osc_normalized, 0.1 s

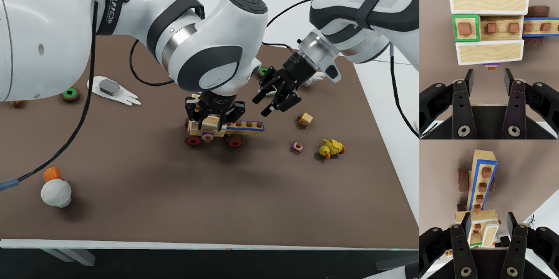R 478 -233 153, -33 51 -79, -94 -26 22, 53. L 403 -90 148, 1 0 -100, 1 -100 0, 48. Camera 8 11 714, 52 -15 -84, -2 -99 16

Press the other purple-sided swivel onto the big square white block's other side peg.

[-0.016, -0.145, -0.049, -0.187, -0.029, -0.194, -0.22, 0.001, -0.003, -0.003, 0.000, 0.000, 0.000, -0.08]
